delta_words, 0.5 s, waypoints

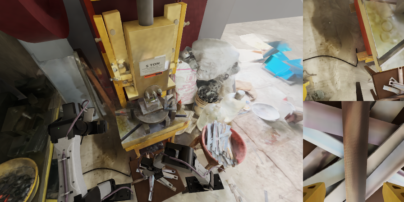R 10 1017 177, 0 100 -1, -39 1 92, 54. L -320 580 309, -4 88 48, 99 -1 10, 94. Camera 1603, -2 77 64, 100 3 0

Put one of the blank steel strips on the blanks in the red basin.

R right 2 down 18 away 1 tipnear 1 tipright 2 close 1 L right 0
